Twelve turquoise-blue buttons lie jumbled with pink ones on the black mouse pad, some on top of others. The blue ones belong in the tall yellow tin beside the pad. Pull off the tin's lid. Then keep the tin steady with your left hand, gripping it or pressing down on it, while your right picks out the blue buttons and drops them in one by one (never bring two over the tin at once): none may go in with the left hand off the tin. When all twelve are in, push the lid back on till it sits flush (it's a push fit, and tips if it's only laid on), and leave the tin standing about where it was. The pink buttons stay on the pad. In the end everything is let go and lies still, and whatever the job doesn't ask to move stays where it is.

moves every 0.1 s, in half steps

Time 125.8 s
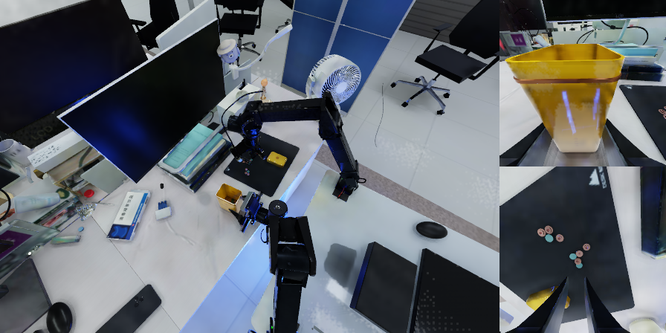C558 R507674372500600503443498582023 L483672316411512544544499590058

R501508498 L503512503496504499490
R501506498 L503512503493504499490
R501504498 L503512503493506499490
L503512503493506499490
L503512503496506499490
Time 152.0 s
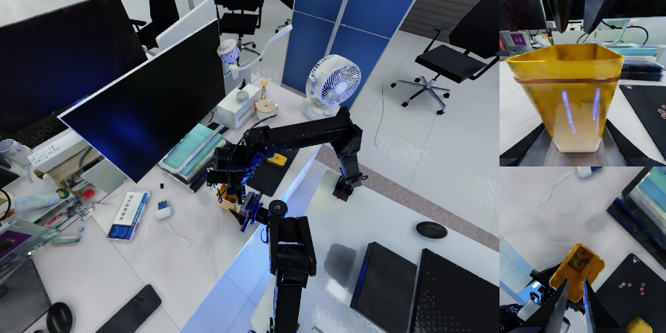C558 R484651316466594496486499599021 L483672316411513544544499590058

R508498532502508501500 L503512503494504501490
R524496556502514501500 L503512503496504499490
R536494570500520500500 L503512503496506499490
R534492569502520501500 L503512503494506498490
R535496559500518500500 L503512503493504499490
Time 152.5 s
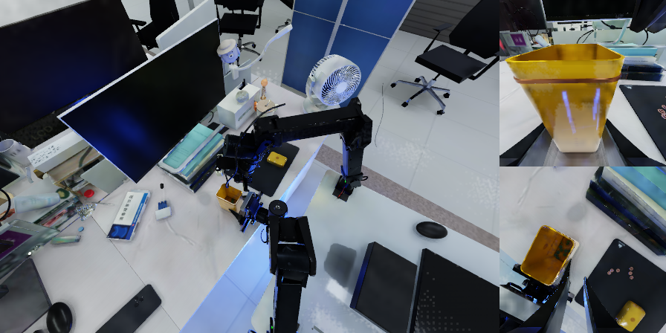C558 R492651329467594501499499600021 L483672316411513544544499590058

R539504557500518500506 L503514503493504499490
R540510558500520500506 L503512503494504501490
R538512554502518501500 L503512503494506501490
R541516551502518501513 L503512503496506499490
R545522549500518500513 L503512503496504499490
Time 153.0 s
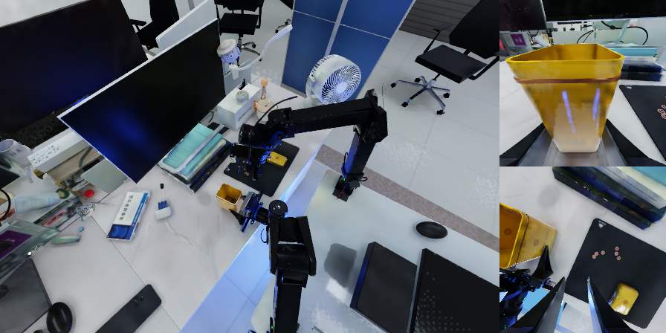C558 R503655341469595505513499599035 L483672316411512544544499590058

R543524548500518500507 L502512501494504498490
R543526545502518501514 L502512501493504499490
R545528547502518501513 L503512503493504499490
R543526545502518501507 L502512501494504501490
R543526545500518500513 L503512503494506501490
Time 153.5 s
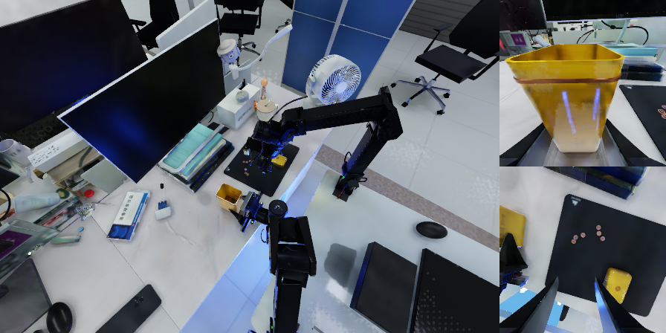C558 R515662352472595510528498596054 L483672316411512544544499590058

R545528547500520500513 L503512503496506499490
R544530544500518500507 L502512501494504498490
R544528544502518501513 L502512501493504499490
R540526540502516501512 L502514501493504499490
R535522536501514498506 L503512503494504501490
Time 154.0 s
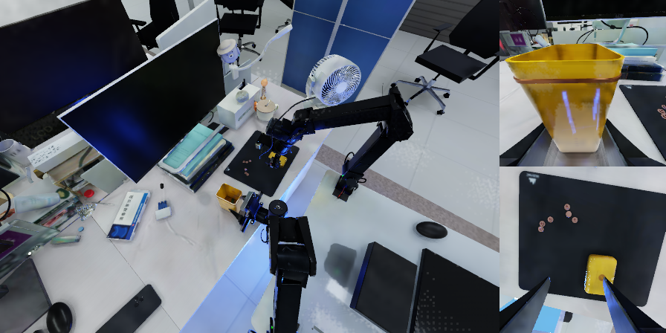C558 R527669361475596514542498591074 L483672316411513544544499590058

R527518530501512498500 L503512503494504501490
R522514523502510501500 L503512503496504499490
R518512519502506501500 L503512503494506498490
R513510519502506501500 L503512503494506498490
R511508514 L502512501494504501490
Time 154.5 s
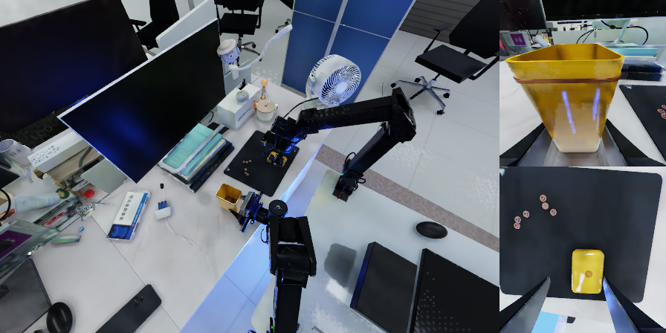C558 R532672366476596516549498587075 L483672316411513544544499590058

R510508510500502500500 L502512501494504501490
R508506509501502498500 L503512503496504499490
R510508510501502498500 L503512503496504499490
R510508510500504500500 L503512503493504499490
R507504508 L503512503493504499490
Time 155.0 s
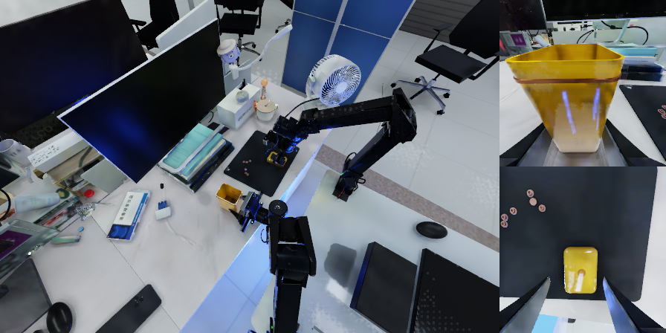C558 R534673368477596516551497586075 L483672316411512544544499590058

R502500504 L503514503493506499490
L503512503496506499490
L503512503496506499490
L503512503494504501490
L502512501496504499490
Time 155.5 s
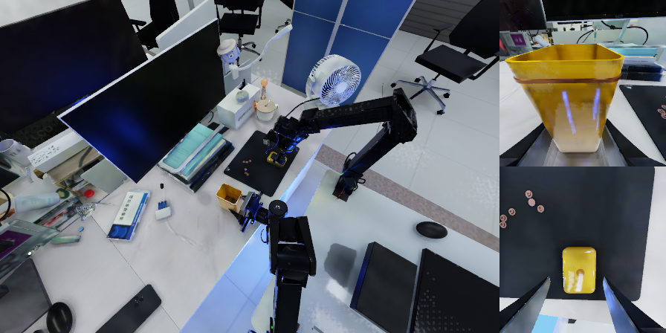C558 R534673368477596517552497586075 L483672316411512544544499590058

L502512501494504498490
L503512503494504498490
L503514503493504499490
L503514500494506501490
L502512501494506501490
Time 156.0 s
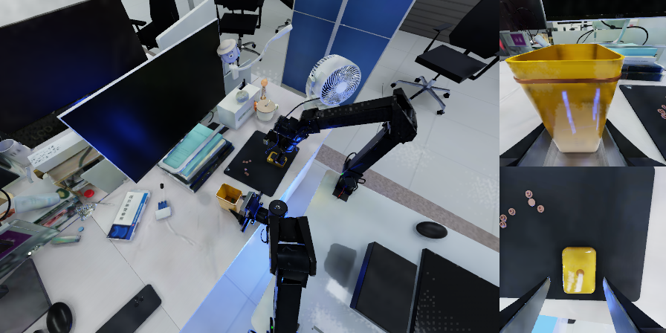C558 R534673369477596517551497586075 L483672316411512544544499590058

L503512503496504499490
L503512503494504498490
L503512503493504499490
L502512501494504501490
L502512501494504501490
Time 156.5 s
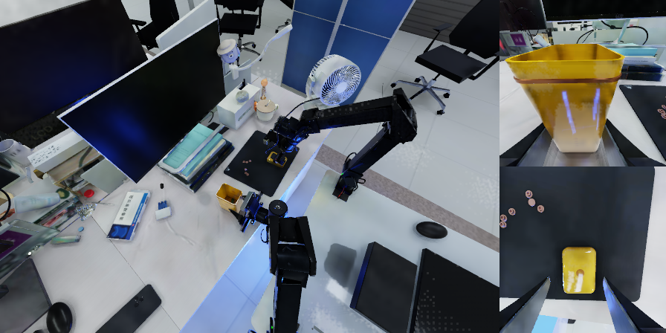C558 R534673369477596517551497586075 L483672316411512544544499590058

R497524503 L503512503496504499490
R494546508 L503512503494504498490
R495544506 L503512503493504499490
R495530503 L503514503493506499490
R496516502 L502512501494506501490
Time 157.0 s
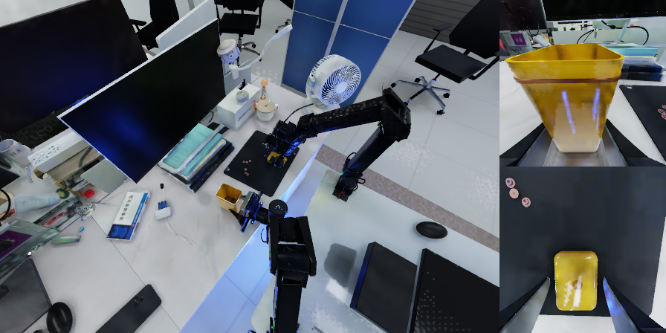C558 R534681370477596517551497586075 L483672316411513544544499590058

R497512500 L503512503494506501490
R499506502501500498460 L503512503496504499490
R500504500501500498460 L502512501496504499490
R501504498500500500460 L503512503493504499490
R500502500500500500460 L503512503493504499490
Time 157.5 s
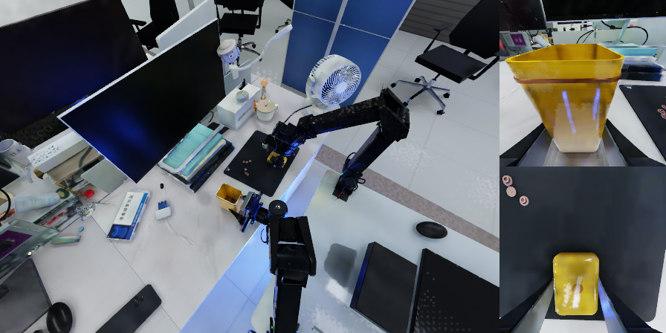C558 R534682370477596517551497586060 L483672316411512544544499590058

R500502500500500500460 L503514503493504499490
R500502500501500498460 L503512503496504499490
R497468497 L502512501496504499490
R493432492 L502512501494506501490
R497446495 L503512503494506501490
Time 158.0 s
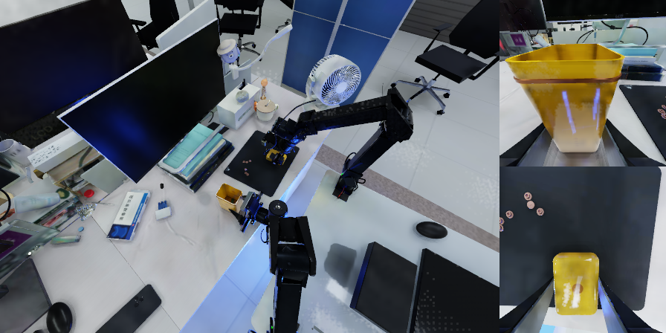C558 R532674369475595517550497586060 L483672316411512544544499590058

R505482497 L503512503496504499490
R510504498498504496490 L503512503494504498490
R504502501 L503512503494504498490
L502514501493504499490
L503512503494504501490
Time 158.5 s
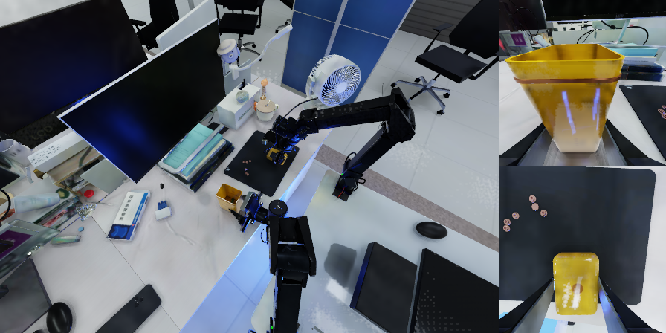C558 R532673369476596517551497586060 L483672316411513544544499590058

L503512503494504501490
L503512503496506499490
L503512503494506498490
L503512503494504498490
R475482480 L503512503493504499490
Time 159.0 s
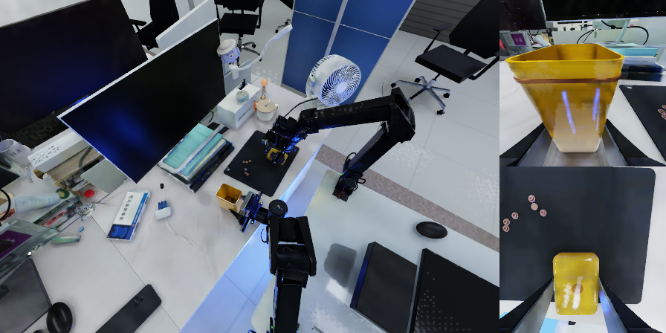C558 R532673368477596517552497586060 L483672316411513544544499590058

R450462460 L503512500494504501490
R429446442 L503512500494506501490
R427442438 L503512503494506501490
R426440435 L503512503496504499490
R426440435 L503512503496504499490
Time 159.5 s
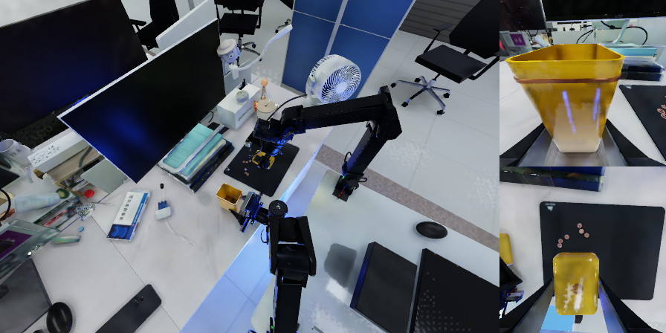C558 R513659354476595517551497586060 L483672316411512544545499590058

R439452445 L503512503493504499490
R453464454501502496490 L503512503493504499490
R457468460 L503514503493504499490
R471478472 L503512503494504501490
R474484466 L502512501496504499490
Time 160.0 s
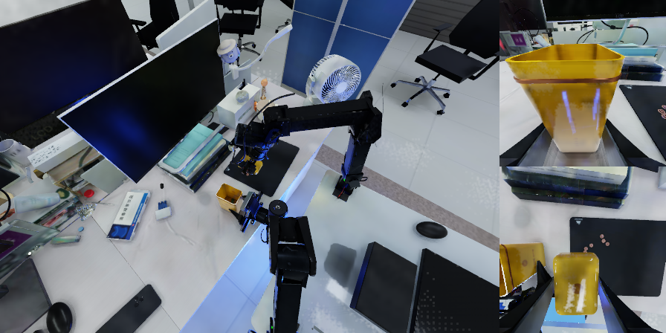C558 R501651344477596517551497586060 L483672316411512544544499590058

R466484457 L503512503496506499490
R457482442 L503512503494506498490
R473488460 L503512503493504499490
R477498461 L502514501493504499490
R475500454 L502512501494504501490
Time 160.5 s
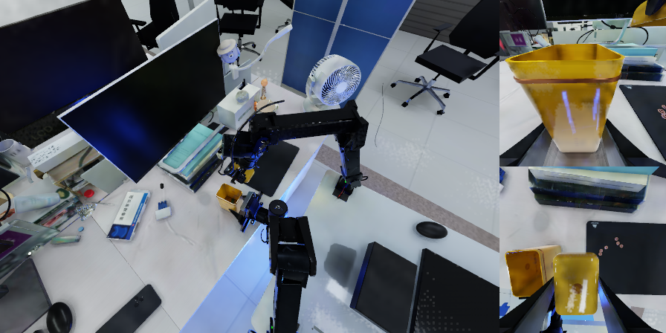C558 R493648333478596518551496586060 L483672316411513544544499590058

R473502447 L503512503494506501490
R478502457 L503512503494504501490
R488500477 L502512501494504498490
R491500482 L503512503494504498490
R491500482 L503514503493504499490
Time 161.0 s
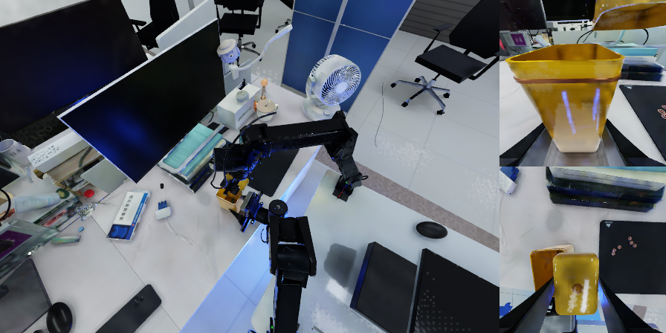C558 R488649324478596518551496586060 L483672316411513544544499590058

R491500480 L502512501494504501490
R493502484 L502512501494506501490
R493500487 L503512503496506499490
R494500488 L503512503496504499490
R494500488 L502512501494504501490
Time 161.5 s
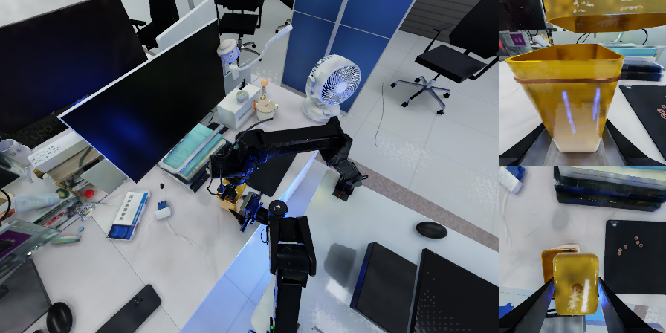C558 R486650320478596518551496586059 L483672316411512544544499590058

R494500488 L502512501493504499490
R496500492 L503512503494504498490
L503512503494504498490
L503512503494504501490
L502512501494504501490
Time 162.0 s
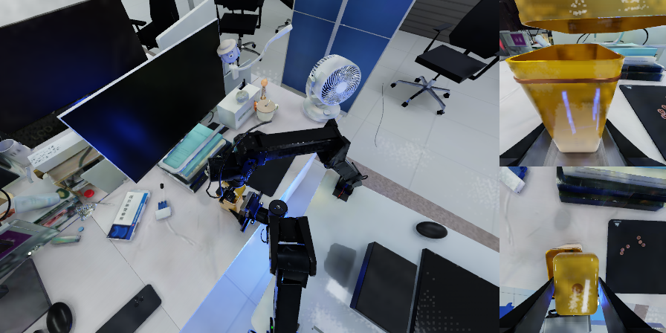C558 R485650319478596518551496586059 L483672316411513544544499590058

L502512501494506501490
L503512503496506499490
L503512503494504498490
L502512501494504498490
L502514501493504499490
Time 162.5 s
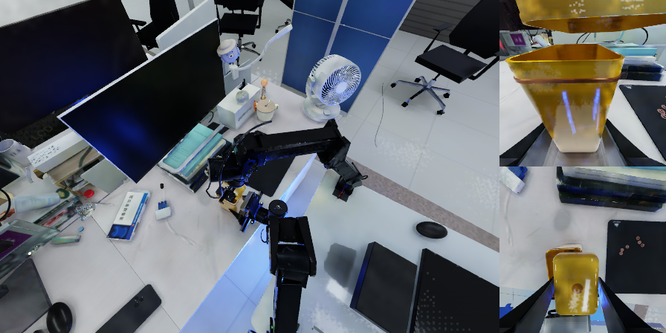C558 R485650319478596518551495586059 L483672316411513544544499590058

L502512501494504501490
L502512501494504501490
R490504490500494500490 L502512501494504501490
R480508476500490500490 L503512503496504499490
R483514476500492500490 L503512503496504499490
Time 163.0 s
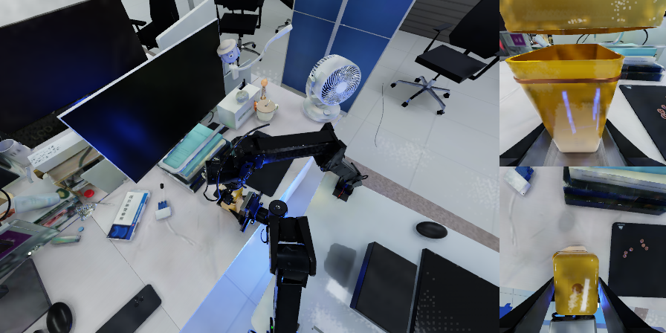C558 R483651316477596518549496587059 L483672316411512544544499590058

R491514482 L503512503493504499490
R493512492 L503512503493504499490
R496514499 L503514503494504498490
R501526498498498496490 L502514501494506501490
R508534496493500492490 L503512500494506501490
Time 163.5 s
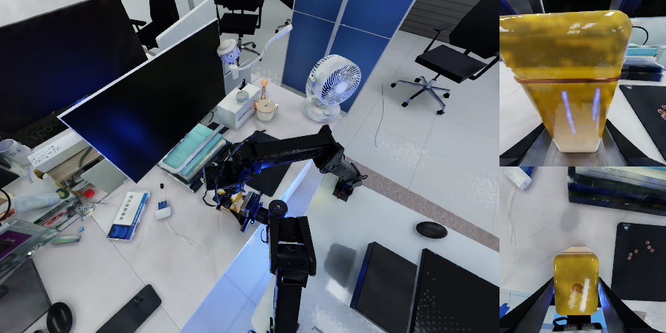C558 R482653315476595518548495588059 L483672316411512544544499590058

R512548494492500488490 L502512501496504499490
R515556494491500485490 L503512503494504498490
R518562491491498482490 L503512503493504499490
R518566491492498481490 L503512503493504499490
R520564491491500480490 L503512503493504499490
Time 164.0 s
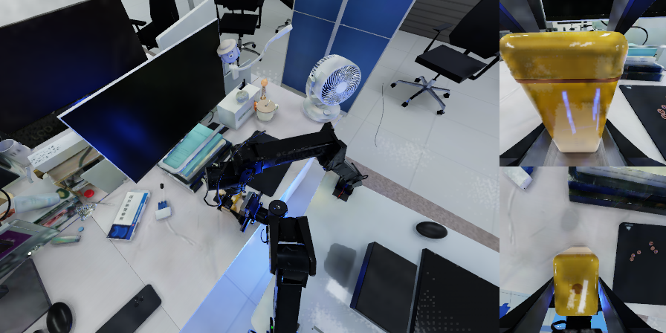C558 R482655315475595517547496588060 L483672316411512544544499590058

R520566491491500480490 L503514503493504499490
R522570489489500478490 L502512501494504501490
R524576489489500476490 L502512501494504501490
R526580487487500474490 L503512503496504499490
R526582487489500473490 L503512503494504498490
